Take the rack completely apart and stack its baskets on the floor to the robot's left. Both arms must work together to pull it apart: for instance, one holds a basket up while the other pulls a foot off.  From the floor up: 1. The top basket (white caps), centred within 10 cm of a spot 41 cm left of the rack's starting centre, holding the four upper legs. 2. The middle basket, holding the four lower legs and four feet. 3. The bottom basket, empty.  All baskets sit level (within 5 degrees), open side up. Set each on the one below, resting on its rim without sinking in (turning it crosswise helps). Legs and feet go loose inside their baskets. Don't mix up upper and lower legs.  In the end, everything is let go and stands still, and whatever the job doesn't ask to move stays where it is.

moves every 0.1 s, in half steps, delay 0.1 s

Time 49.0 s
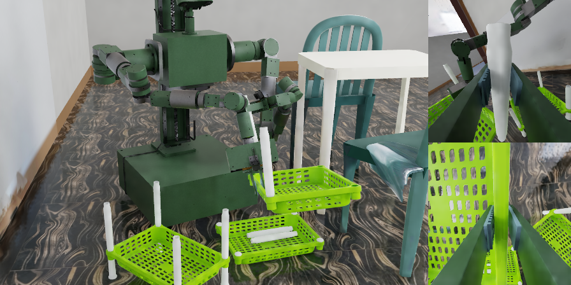C520 R537669598522588459402518488017e440601648 L526627668427503431438539568022e564682777

L472680451540498476490e515502506
L471732457549498465490e519502506
L480770478552498455490e521502507
L498796504554498447490e523502508
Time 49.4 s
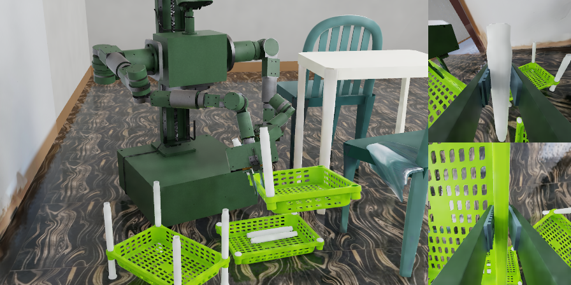C520 R537669598522588459402518488017e440601648 L520675659434544438445528579022e567682778

L524810536555498441490e525502509
L553798565549500435490e523502508
L582770588543504433490e522502510
L601734598538506434490e521500507
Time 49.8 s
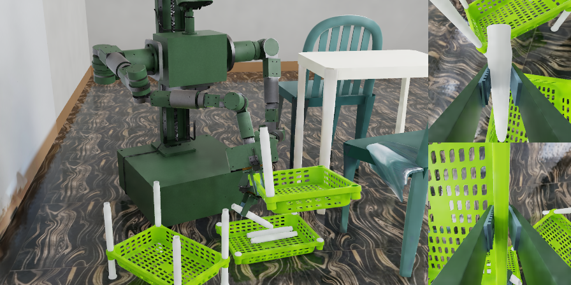C520 R537669598522588459402518488017e440601648 L530738672467587464457520588022e572682780

L605682596530508441490e518500505
L601634582523508449490e515500506
L582592563517506461490e510500503
L549550536509504480490e505500503
